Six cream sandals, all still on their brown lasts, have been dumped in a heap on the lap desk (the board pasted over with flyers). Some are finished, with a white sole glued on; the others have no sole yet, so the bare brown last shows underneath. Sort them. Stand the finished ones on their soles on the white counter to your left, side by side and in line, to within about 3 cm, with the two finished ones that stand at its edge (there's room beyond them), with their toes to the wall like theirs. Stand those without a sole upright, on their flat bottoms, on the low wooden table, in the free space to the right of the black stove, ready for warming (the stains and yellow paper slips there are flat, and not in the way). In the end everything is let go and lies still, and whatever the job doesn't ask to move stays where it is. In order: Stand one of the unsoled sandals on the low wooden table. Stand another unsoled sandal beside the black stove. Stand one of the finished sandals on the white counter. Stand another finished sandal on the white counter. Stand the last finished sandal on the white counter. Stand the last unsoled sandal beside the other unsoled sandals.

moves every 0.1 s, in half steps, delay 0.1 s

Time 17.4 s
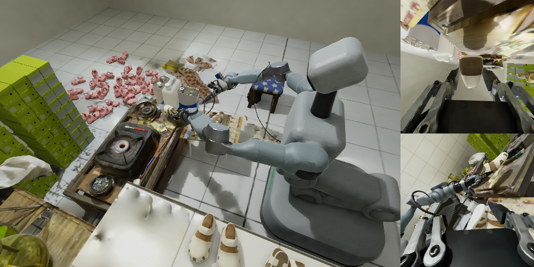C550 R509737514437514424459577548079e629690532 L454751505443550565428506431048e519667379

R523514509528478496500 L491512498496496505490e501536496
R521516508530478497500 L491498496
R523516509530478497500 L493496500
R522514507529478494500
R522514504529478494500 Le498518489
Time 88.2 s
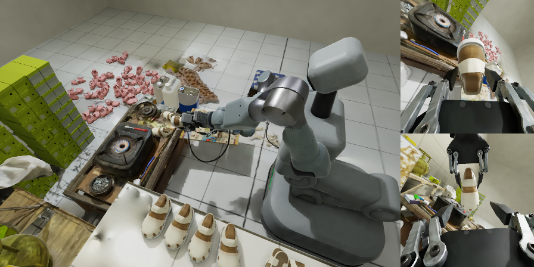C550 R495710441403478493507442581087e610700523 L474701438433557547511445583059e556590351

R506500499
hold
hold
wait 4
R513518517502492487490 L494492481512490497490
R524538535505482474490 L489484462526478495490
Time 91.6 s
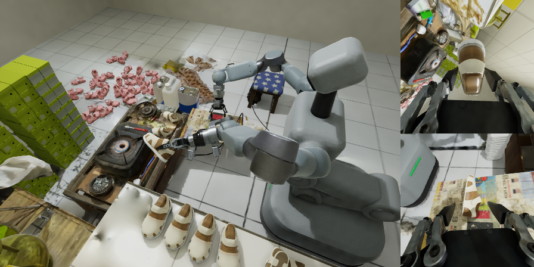C550 R532765495499580440401509514078e616672533 L457679378404523486488418444059e546606319

L485484456524470505490
L484488454524470505490
Re491482498 L487490458525470503490e507482525
Re488480499 L488492456526470502490e515474531
L486482455524470505490
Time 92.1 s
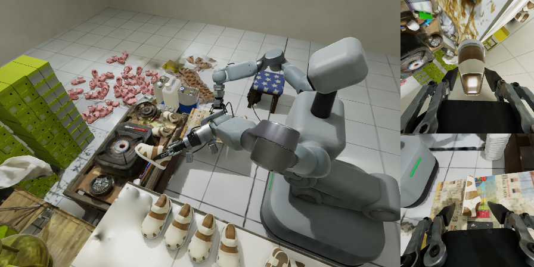C550 R533765495499580440402510514078e616671533 L454677366410527465508434426059e546603325

L484488451523468502490
L486492455524468501490e511486516
L486494455526470502490e515478521
Re490482497 L483486453525470503490
Re490480497 L485490449524468501490
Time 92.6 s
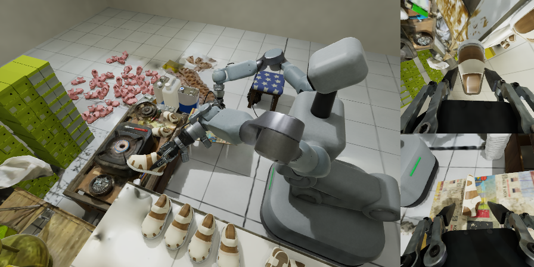C550 R532765495499580440401510514078e615670533 L451675354422536449531452418059e549599328

L486490452524468501490e510488510
L484492454527470500490e513484517
L482486450524468501490
L484488448524468501490
L485494449526468499490e504496505
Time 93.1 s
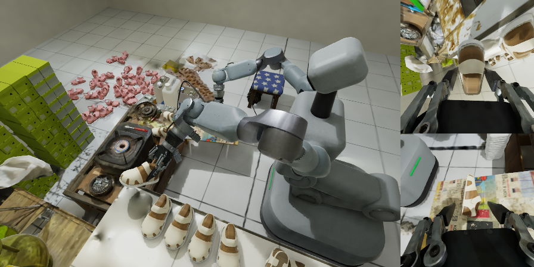C550 R532765495499580440401510514078e615668533 L448673342439550439554470421059e550598328

Re490484497 L486496452527470497490e506492512
Re488482496 L482486447526470499490
L482488450523472499490
L487496458521476498490e498498509
L488500469517482497490e503490520
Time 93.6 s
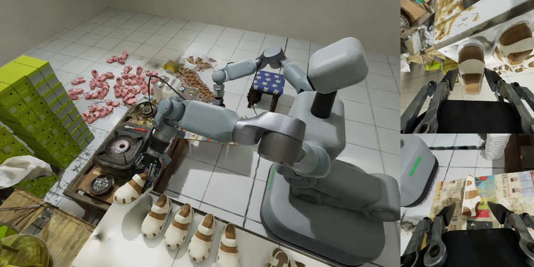C550 R532765495499580440401509514078e614666533 L446673330457567440573486433059e550599326

L492492477507490500490
L494494481506492499490
Re490486497 L496500485508492499490e505488524
Re490484497 L494500481508490499490e506486529
L494494478506492499490
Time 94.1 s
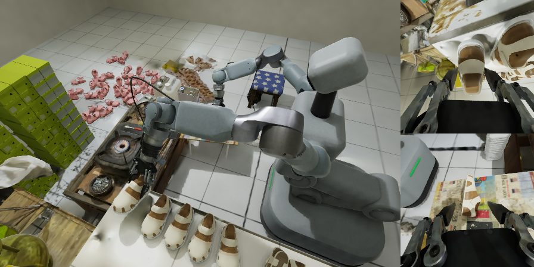C550 R532765495499580440401509514078e613665532 L444673326464574443579491439058e550597330

L494496481508492499490
L496502482507492498490e499496519
L495502486506494499490e501490528
L496498489
L500500493
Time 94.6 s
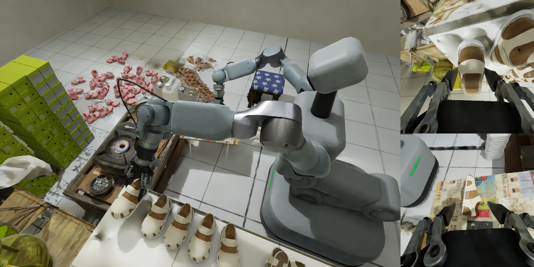C550 R532765495499580440402510514078e613664532 L443672323468577446582494443058e551596333

hold
hold
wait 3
R496510475 L503508500507494498490
R494520448 L503514500512488497490
R500534436 L502518497515486496490
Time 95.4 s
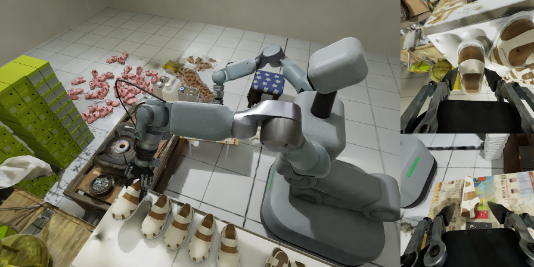C550 R531766493498580440402509515078e612664532 L444673322470579447584495445058e550596334

R504544441500498497500 L503520500515488496490e490506510
R506544455 L501526498515486496490e489506512
R506540462 L502530491515486496490
R505534474 L503534492511490498490
R505528479 L502530494506494499490
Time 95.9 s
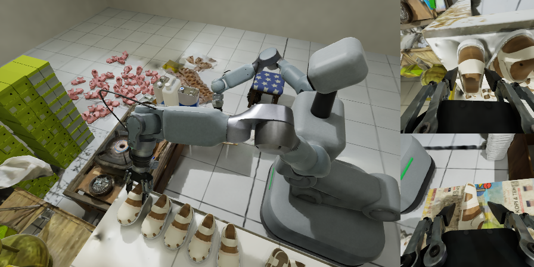C550 R530775481499580440402509515078e608667530 L445679322478587455589499455058e547599334

R505520486 L502524501e493504510
R506516489 L502520501502498497490e494502511
R505508494500500497460 L501510498501498498516
R504504498500500497460 L500504497500498500516
R503502500500500500460 L500502497500500500514
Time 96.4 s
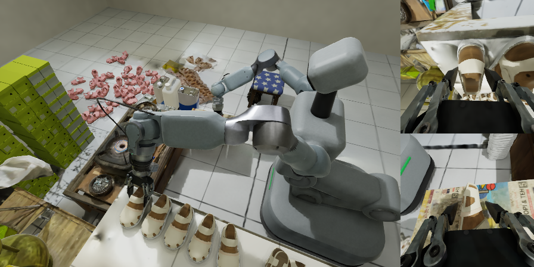C550 R531778478499580440402510514058e606669530 L445683322480588457590500457064e546599334

R502502501500500500460 L501502498500500500505
R502502501500500500460
R503502500500500500460 L501504498
R502502501500500500460
R502490501 L502492504
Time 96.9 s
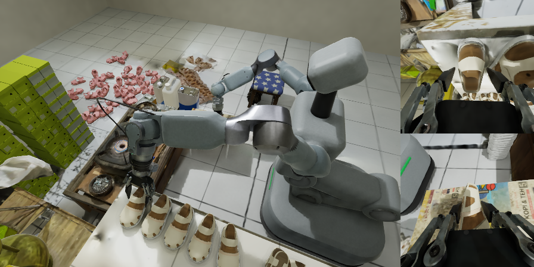C550 R531778478499580440402510514047e607669530 L445683322479588457590500457073e547599334

R502478501 L506482509
R500460500 L509458519
R497446498e521488508 L507440528
R495440496e523488509 L506426529
R494440495 L505420526
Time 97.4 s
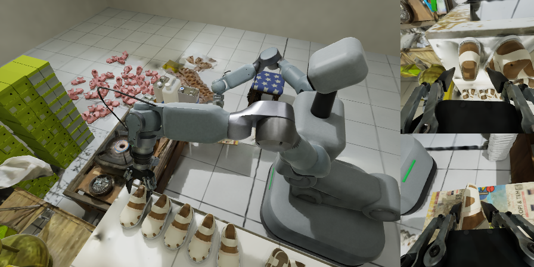C550 R532772478500580440402511515047e609667531 L447675325480588456591499458073e548597336

R495462496 L503436517
R495482496 L499456512e508488526
R498494499 L500472507e507492525
R498494499 L499474502
R498494499 L502480501
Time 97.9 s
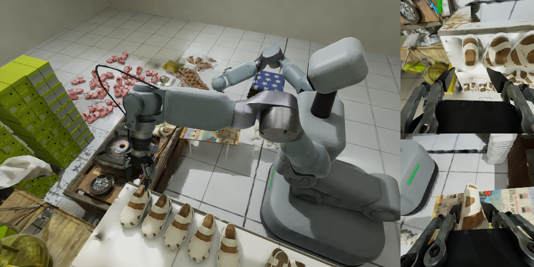C550 R531766478500580440402510514047e611665532 L448663328480588457590500457073e551594340

R498496499 L502482504
L499482504
L499482504
L501484506
L500492507
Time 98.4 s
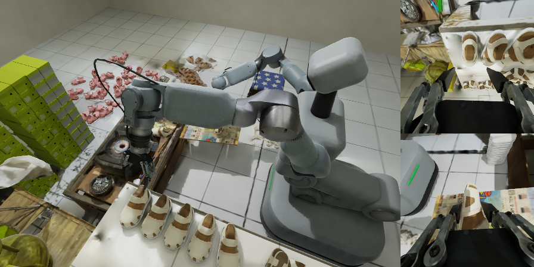C550 R531765478499580440402510514047e611665532 L448659327480588456591500458073e551594341

L500496507e502498511
L501498506
hold
hold
hold
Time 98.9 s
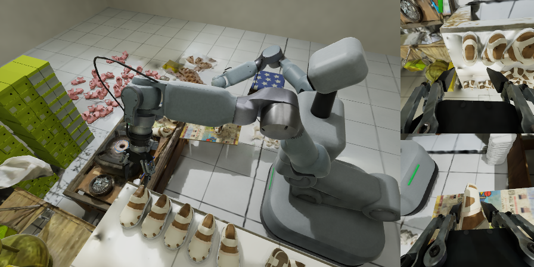C550 R531765478499580440402510514047e611664532 L448658328480588457590500457073e551594342

hold
R478494489510494510490 L503516527507500498500
R458490476519486521490 L505530554511500496500
R449484462523480527490 L505538564511498496500
R453486460523480527490 L507538565512498497500
R453486463523482527490 L508538563512500497500
R456488462522482524490 L506538562512500497500
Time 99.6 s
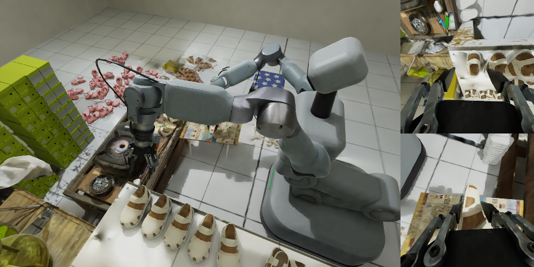C550 R520763473489588455401489502047e607660530 L449665341482592466591502458073e550595344

R454488461522482524490e476494489 L507540565511498496500
R453490463524482525490e477498488 L507540565511498496500
R453488460523482527490 L506540566512500497500
R454488458521480525490 L505538564512500497500
R453486463521482525490 L508538563512498497500e491506518
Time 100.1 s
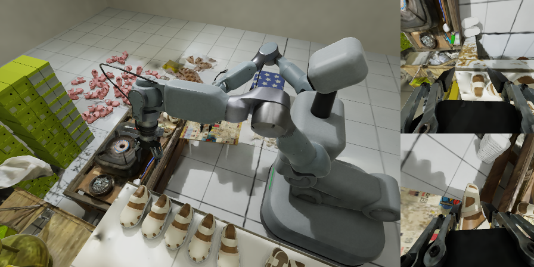C550 R507760466473592471407468483047e601657527 L451674357485596476592504460073e547596346

R453490466523482527490 L508540563512498497500e491506518
R455490464524482525490 L509540559510498497500
R455490464524482525490 L508540560511498496500
R453490466524482525490e465500477 L508540566511500496500
R455492467524482525490e465504477 L507540565512500497500
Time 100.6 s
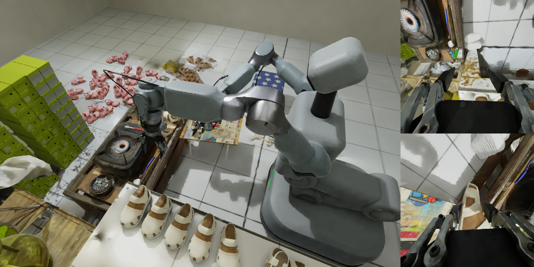C550 R493756458455588486421453461047e592654521 L453683373488598487592506462073e545598349

R454492461521482525490 L507538565512498497500
R454490461521482525490 L508538563512498497500
R455492467524482525490 L508540563512500497500
R454490468524482525490 L508540563511500496500
R454492468524482525490 L508540563511498496500
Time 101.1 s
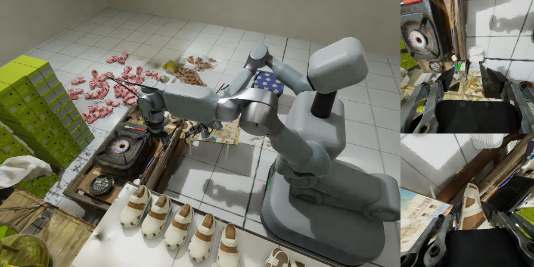C550 R481753450436577494441447439047e583654514 L454692389490600498593508464073e541602351

R451492469524482525490 L507538565512498497500e476524495
R451490469524484525490e466514465 L508538563512498497500e476526489
R450488470524484528490e468522469 L510540564514500495500
R453494470523484527490 L512540564512500497500
R453496470522482524490 L509540562512498497500
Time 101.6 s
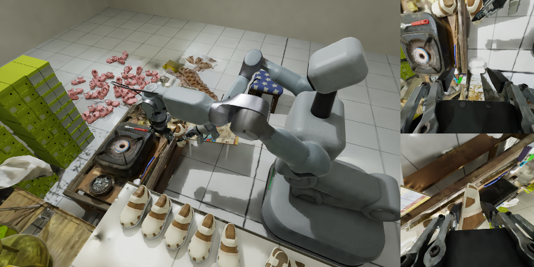C550 R468749442420560498465451420047e574656505 L455701405493599509594510466073e536607352

R451494472524484525490 L511540563511498496500
R449490472525484526490e477542473 L508542563511498496500
R471498481515490514490e494550498 L506524539507500498500e480526493
R476504489509494512490 L505520531507500498500e481526489
R466492485513490517490 L505520541510498497500
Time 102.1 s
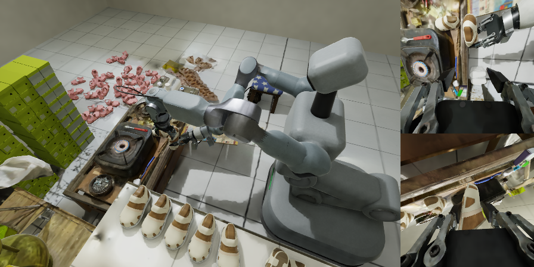C550 R457746436410544497484461409047e569662499 L457709418495598518594511468073e531613354

R468496479514490515490e492538487 L506526542508500496500
R483500490508494509490e504544505 L505516524
R496504499 L501512518503500500500
L502512521504498501500
Re512534514 L505514521e488518493
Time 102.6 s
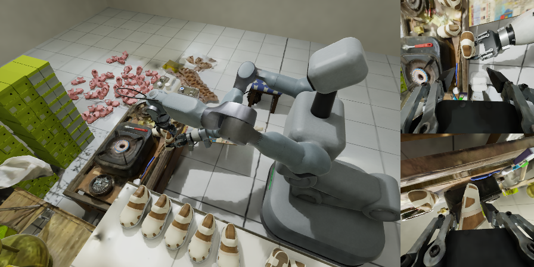C550 R452745433407537495492467406047e568668498 L457713425496597523594511469073e529616354

Re515542516 L505512516504500498500e489520492
R502504501 L505510516
L502510514
Re512534511 L501510516503500500500
Re516544515 L503510517
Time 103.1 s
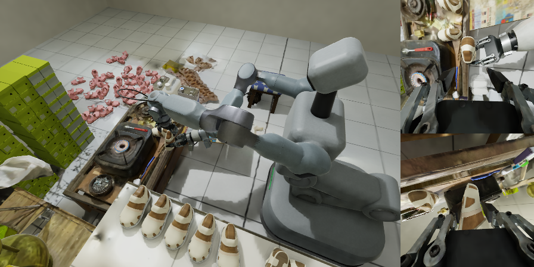C550 R452745433407537494493467406047e570672500 L458715429496597525595512470073e527619353

R501504506 L503506510
L502502504e494510495
Le495508494
hold
L502504501
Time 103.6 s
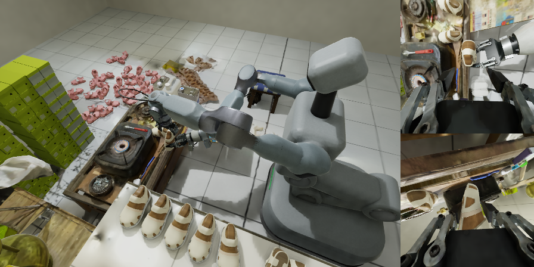C550 R452745433407537494493467406047e571676501 L458716430496596526595512470073e527620353

hold
hold
hold
hold
L498514513498500493500
L495528526495500486500
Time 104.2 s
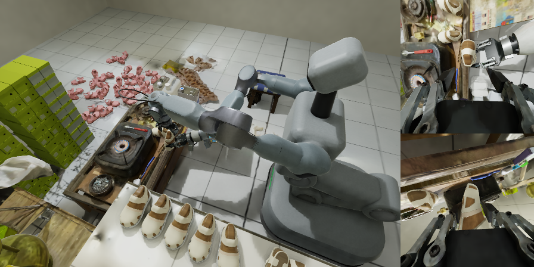C550 R452745433407537494492467406047e572677501 L459717431497597526595511470073e526621354

L491538533496498489500
Re509524504 L487538528498498493500
Re511530506 L493540520
L495542516500500497500e484546515
L499544514e484544508
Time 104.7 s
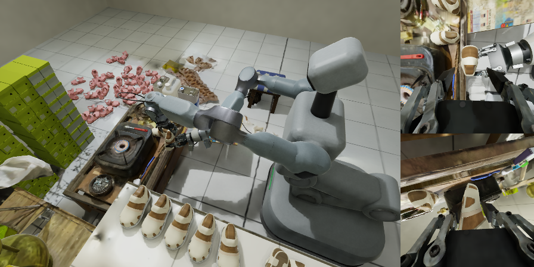C550 R452746433407537495492467406047e573680502 L458726437505597522595502470073e522631365

L503546517
L498540509
Re509526504 L501532506
Re510528503 L499520504
L499514504
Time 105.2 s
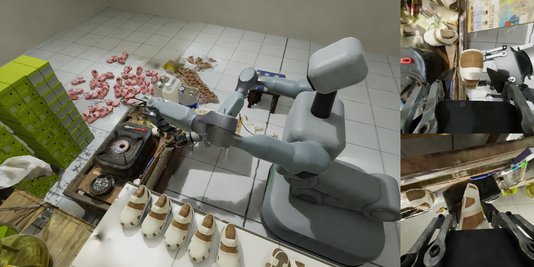C550 R452745433407537494493467406047e574682502 L458736440505597523595502470073e520638366

L500508503498500499460e496516499
L499502502500500500460e495512496
L500498503503500500460
L500498497500500500460
L500498500500500500460
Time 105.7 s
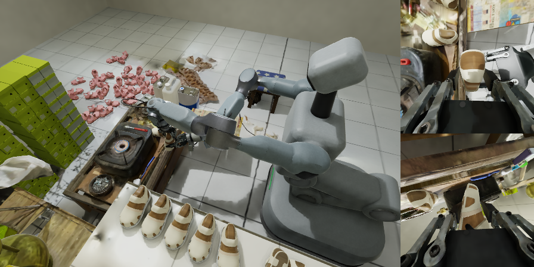C550 R452746433407537494493467406047e574683503 L458737440506597522595501470049e519640366

L500498500500500500460
R500500500500500500525
R500500500500500500525
R500500500500500500521
R501504498500500500506
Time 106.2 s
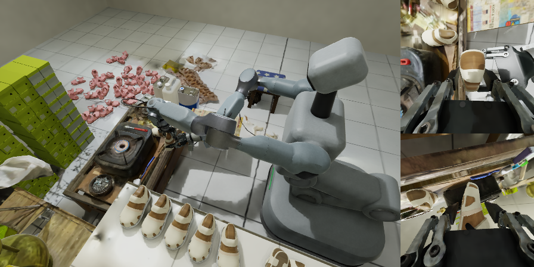C550 R452745433407536494493467406067e575684503 L458737440506597522595501470049e519640366

hold
R501504498
hold
R514498501
R527492500
R544482501
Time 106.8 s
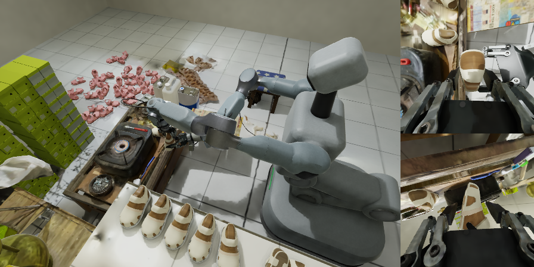C550 R454745433407536495492467406070e575684504 L458737440506597522595501470049e519639366

R556474499
R564474498e532504534 L514480505504514508490
R565476496e535508533 L528460513508528516490
R565480503 L538448516510536517490e510456443
R562480511 L544448518508536516490e509464444
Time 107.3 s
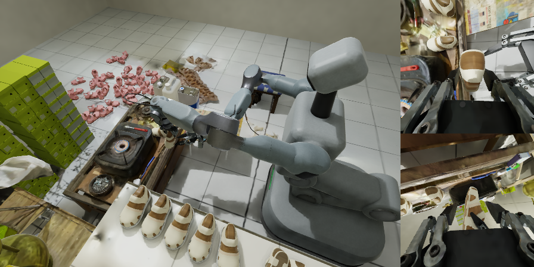C550 R468740435407537495492467406070e583682512 L460732441501597525591510459049e521634361

R561482522 L543448522508536516490
R559488524e549504538 L541446523509536519490
R560490527e554510538 L533444527507534520490
R560490527 L529444529503534520490
R558488526 L517440540499532522490
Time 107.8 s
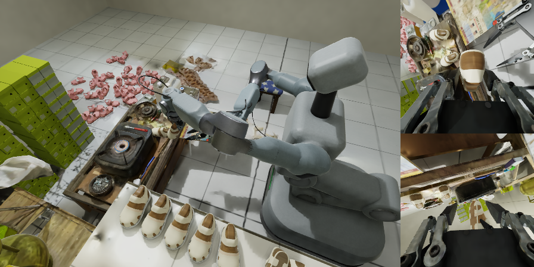C550 R482737442407536495492467406070e594682521 L469719446494595531570526434049e524625352

R557490524 L506440546498530523490e510482517
R536494515 L501458536498520516490e503496510
R532494514e537508517 L494462538496514515490
R536492519e547510520 L482456544491516518490
R536496522 L484452548493516517490
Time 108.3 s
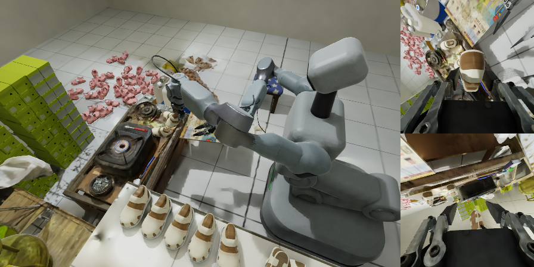C550 R493735448407536495492467406070e605680527 L469708455484594529550533420049e527620357

R539492519 L474456548492516521490
R543490522 L466462552489516524490e504510558
R539496519 L476470547491512518490e500518547
R541494518 L476492547493516517490
R551492525 L468510546487522525490
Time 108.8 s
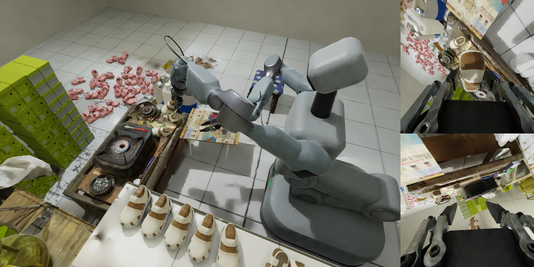C550 R502734455407536495492467406070e618679532 L464699467471593524532533411049e529620371

R556492532e580492519 L470532547485524526490
R557490530e584492515 L470548540487524525490e488544536
R554490528 L471562526488524523490e477554518
R548492526 L485570531491524518490
R538496516 L492556521493518512490
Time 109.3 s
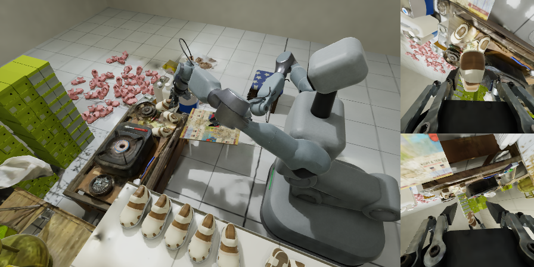C550 R515731463407536495492467406070e635676536 L456708478455586522504526404049e528628381

R518500506 L490558513492516511490
R505500496 L484564511491518516490e479552502
R501500496 L487572510491520516490e474562498
R502500497 L498578516494518511490
L492572514493518512490
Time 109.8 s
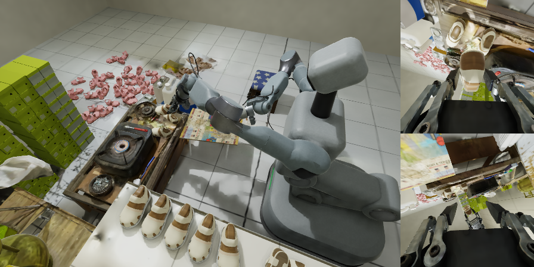C550 R518731465407536495492467406070e641674537 L452723482447581524484518403049e525638383

L488574509492518514490
L487576508492518514490e483564500
L487574508492518514490e481574496
L494572511494516508490
L497544508496510505490
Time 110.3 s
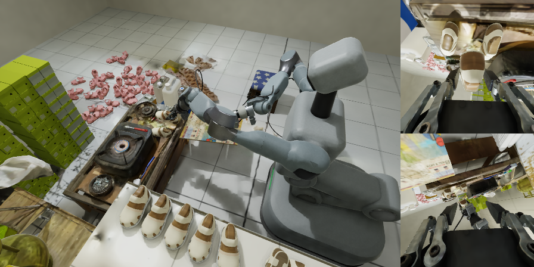C550 R519731465407536495492467406070e641674537 L449740485441575528466509406049e522650384

L492534504497508508490
L489532504496510509490e492544494
L493538502495508506490e492552491
L498532503499504502490
L493520502500504503490
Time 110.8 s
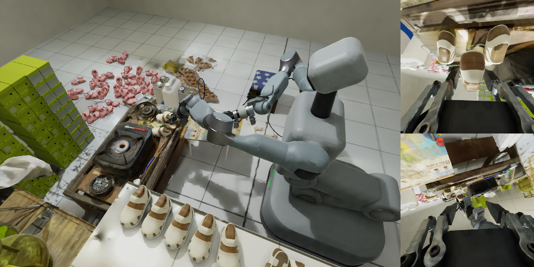C550 R519731465407536495492467406070e641674537 L448749486439573531458503409049e521659385

L493516502499504504490
L494518501498504503490e496532492
L496518502498504503490e494536491
L499518502502502501490
L496514499500502503490
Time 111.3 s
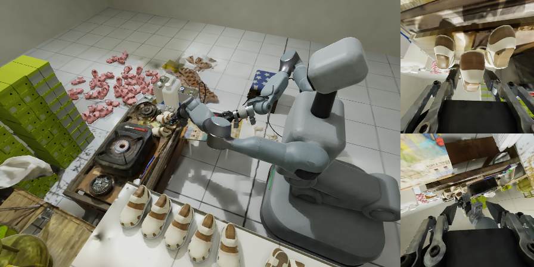C550 R519731465407536495492467406070e641674537 L447753487438571532454500411049e520664384

L496506499
L497504498
hold
hold
hold
